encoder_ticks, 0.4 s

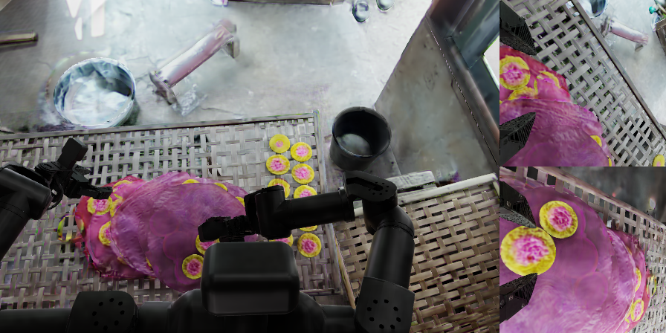R joints -68 -22 104 -113 -49 42 6, 239 141 56, -9 58 -81, 97 22 5, 71. L joints -73 93 -83 -107 59 45 -29, 410 461 160, 34 -24 -91, -57 -82 0, 87. Camera 31 -18 1283, 36 2 -93, 1 -100 -2
1270,1796,3230,759,1491,2526,2116,71,1219,3107,1098,836,2724,2563,1721,87

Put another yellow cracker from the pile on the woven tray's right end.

1299,1709,3193,654,1398,2588,1989,68,1219,3107,1098,836,2724,2563,1721,88
